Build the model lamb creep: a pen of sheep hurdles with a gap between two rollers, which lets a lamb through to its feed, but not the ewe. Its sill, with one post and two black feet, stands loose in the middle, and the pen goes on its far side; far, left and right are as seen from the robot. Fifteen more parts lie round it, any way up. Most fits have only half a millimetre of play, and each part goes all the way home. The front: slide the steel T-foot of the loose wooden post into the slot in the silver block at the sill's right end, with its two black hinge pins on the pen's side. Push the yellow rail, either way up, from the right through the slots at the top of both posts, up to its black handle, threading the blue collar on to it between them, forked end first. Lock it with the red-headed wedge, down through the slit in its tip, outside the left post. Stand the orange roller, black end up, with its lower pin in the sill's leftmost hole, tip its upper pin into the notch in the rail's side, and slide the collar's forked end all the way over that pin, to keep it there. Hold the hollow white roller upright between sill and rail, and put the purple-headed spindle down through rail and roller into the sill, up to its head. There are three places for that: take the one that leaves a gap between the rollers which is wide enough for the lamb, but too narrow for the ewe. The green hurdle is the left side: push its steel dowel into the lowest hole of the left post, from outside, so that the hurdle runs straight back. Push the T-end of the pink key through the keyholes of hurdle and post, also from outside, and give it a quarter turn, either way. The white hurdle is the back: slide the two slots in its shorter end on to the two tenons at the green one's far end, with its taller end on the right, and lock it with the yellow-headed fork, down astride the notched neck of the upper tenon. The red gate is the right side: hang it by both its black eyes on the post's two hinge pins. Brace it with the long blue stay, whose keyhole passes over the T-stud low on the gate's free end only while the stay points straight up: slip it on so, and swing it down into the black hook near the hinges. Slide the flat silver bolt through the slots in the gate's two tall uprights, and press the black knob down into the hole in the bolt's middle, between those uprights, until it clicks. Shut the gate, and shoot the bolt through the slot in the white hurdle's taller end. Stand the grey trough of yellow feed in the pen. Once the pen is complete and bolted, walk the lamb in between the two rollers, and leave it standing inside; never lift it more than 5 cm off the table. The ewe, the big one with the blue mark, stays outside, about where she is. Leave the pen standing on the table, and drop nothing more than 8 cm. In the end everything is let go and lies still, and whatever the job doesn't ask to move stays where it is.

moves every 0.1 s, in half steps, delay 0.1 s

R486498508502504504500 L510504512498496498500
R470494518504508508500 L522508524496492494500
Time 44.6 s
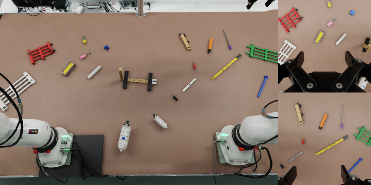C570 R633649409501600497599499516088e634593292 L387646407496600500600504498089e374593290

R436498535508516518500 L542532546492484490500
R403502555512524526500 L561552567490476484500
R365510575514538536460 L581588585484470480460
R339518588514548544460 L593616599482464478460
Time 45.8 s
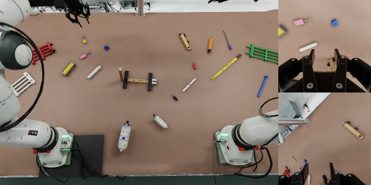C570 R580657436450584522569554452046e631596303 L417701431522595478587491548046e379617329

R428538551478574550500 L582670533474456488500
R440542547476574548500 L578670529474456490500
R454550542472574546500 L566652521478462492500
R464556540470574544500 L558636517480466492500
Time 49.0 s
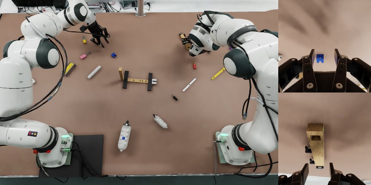C570 R581752449476571567407502464046e602629333 L436752434539586469563500578046e384648347

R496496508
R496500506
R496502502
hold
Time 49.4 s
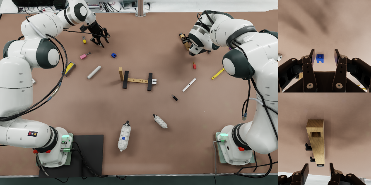C570 R581751450476570567406502465046e601629333 L436752434539586469563500578046e384648347

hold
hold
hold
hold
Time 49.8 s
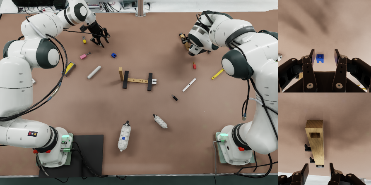C570 R581752451476570567406502465046e601630333 L436752434539586469563500578046e384648347

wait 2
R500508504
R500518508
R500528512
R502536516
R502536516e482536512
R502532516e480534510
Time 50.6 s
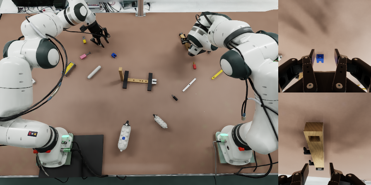C570 R580755452476570567407502464046e600632334 L436752434539586469563500578046e384648347

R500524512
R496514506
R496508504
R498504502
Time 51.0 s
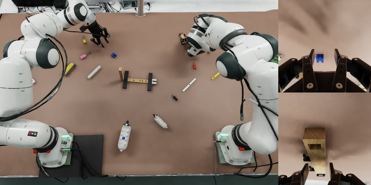C570 R581758453476570567406502465046e598636335 L436752434539586469563500578046e384648347

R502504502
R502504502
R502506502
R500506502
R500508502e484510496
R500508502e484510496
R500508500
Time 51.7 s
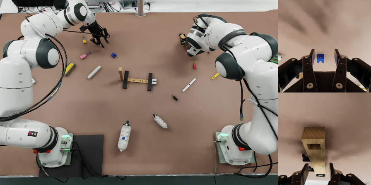C570 R580759454476570568406502465046e598636335 L435752434539586469563500578046e384648347

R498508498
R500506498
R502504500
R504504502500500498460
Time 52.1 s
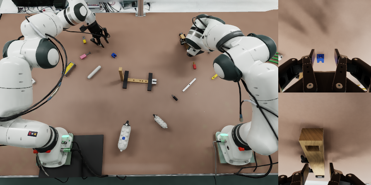C570 R580759454476570568406502465046e596637335 L435752434539586468563500578046e384648347

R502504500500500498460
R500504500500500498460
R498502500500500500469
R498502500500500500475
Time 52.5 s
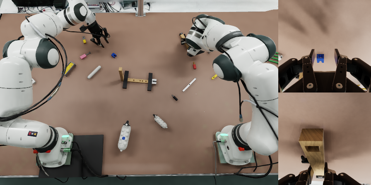C570 R581759454476570568406502465025e596637335 L435752434539586469563500578046e384648347

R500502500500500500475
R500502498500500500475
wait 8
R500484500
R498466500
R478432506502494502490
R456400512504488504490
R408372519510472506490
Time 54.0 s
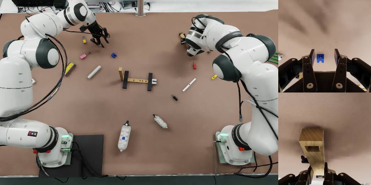C570 R579758454475570567407503463025e596637334 L435752434539586469563500578046e384648347

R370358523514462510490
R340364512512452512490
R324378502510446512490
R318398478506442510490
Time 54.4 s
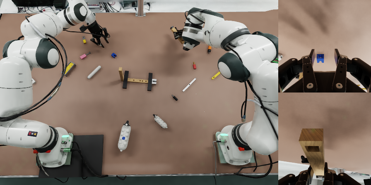C570 R559743456459566564417502445025e597631332 L435752434539586469563500578046e384648347

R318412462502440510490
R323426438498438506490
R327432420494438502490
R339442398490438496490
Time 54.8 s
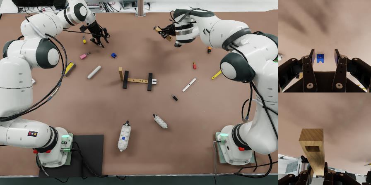C570 R529735449439565546439498421025e597629330 L435752434539586469563500578046e384648347

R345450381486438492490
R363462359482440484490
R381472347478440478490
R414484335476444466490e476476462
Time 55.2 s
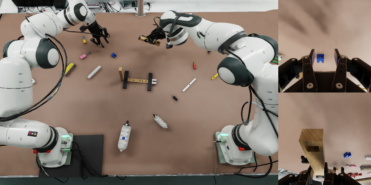C570 R505733428432572516468491406025e592629326 L435752434539586469563500578046e384648347

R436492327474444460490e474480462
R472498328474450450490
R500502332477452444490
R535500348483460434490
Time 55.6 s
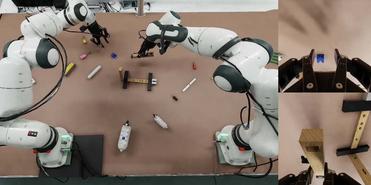C570 R495738399452586484494479402025e586628320 L435752434539586469563500578046e384648347

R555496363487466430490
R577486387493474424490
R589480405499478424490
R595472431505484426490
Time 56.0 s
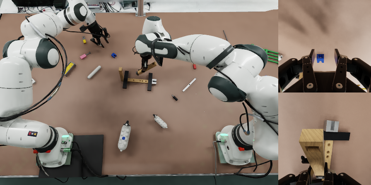C570 R504743375493595470501470405025e580628313 L435752434539586469563500578046e384648347

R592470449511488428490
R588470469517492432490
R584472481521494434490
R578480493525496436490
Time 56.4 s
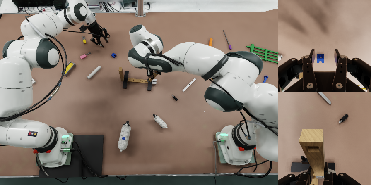C570 R520741364533591474495474403025e575628305 L435752434539586469563500578046e384648347

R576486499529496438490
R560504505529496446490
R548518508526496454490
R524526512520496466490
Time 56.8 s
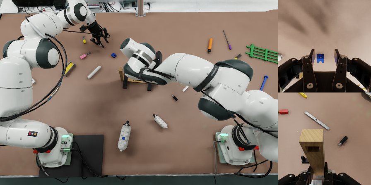C570 R532741361561578486490490401025e569633300 L435752434539586469563500578046e384648347

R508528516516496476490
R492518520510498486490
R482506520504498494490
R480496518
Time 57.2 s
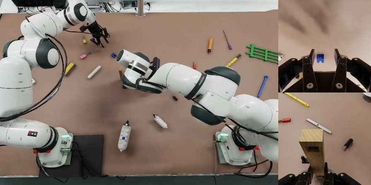C570 R535748361571570493489500401025e564641298 L435752434539586469563500578046e384648347

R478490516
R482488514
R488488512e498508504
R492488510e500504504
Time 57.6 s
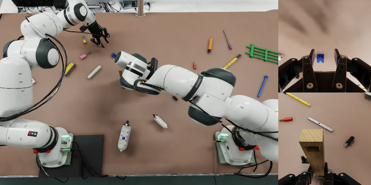C570 R533749362572569494490502401025e563644298 L435752434539586469563500578046e384648347

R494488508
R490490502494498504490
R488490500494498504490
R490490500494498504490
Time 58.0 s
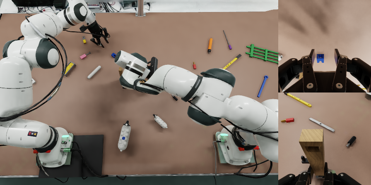C570 R533748363572569495490503401025e563645298 L435752434539586469563500578046e384648347

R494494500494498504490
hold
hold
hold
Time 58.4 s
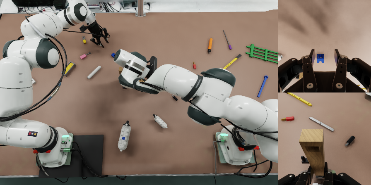C570 R531747363571570494491501400025e563645298 L435752434539586469563500578046e384648347

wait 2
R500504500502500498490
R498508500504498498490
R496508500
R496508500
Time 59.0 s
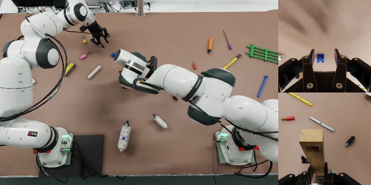C570 R531747363571570494491500400025e563645298 L435752434539586469563500578046e384648347

R494506500
R492504500
R490504502e490514486
R490504502e490516486
